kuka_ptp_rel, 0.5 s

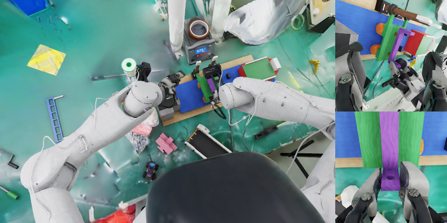R joints -4 -33 -13 -108 5 48 47, 411 -245 99, 27 0 -96, 7 -100 2, 22. L joints 19 -69 -10 -88 -69 40 6, 485 -87 194, 38 -60 -70, 37 -60 71, 70. Camera 193 25 1044, 21 -5 -98, -25 -97 0

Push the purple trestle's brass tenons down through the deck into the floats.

R: PTP_REL {A1 -1.14, A2 -0.48, A3 -0.01, A4 0.92, A5 0.08, A6 -0.38, A7 -1.14}
R: GRIP(0.0)
L: GRIP(70.2)
